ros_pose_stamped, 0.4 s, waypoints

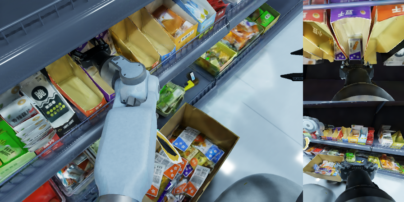R 297 -340 612, 79 19 -59, 24 -97 0, 103. L 765 79 658, 97 -5 -22, 5 100 0, 57. Camera 228 291 1179, 38 -37 -85, -69 -72 0
right_pose: {position: {x: 0.2974, y: -0.3398, z: 0.6121}, orientation: {x: -0.884, y: -0.110, z: -0.451, w: 0.053}}
right_gripper: {position: 0.1034}
left_pose: {position: {x: 0.7647, y: 0.0789, z: 0.6584}, orientation: {x: 0.021, y: 0.780, z: -0.015, w: 0.625}}
left_gripper: {position: 0.0573}

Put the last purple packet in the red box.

left_pose: {position: {x: 0.6397, y: 0.0722, z: 0.7579}, orientation: {x: -0.020, y: 0.818, z: 0.017, w: 0.575}}
left_gripper: {position: 0.0516}
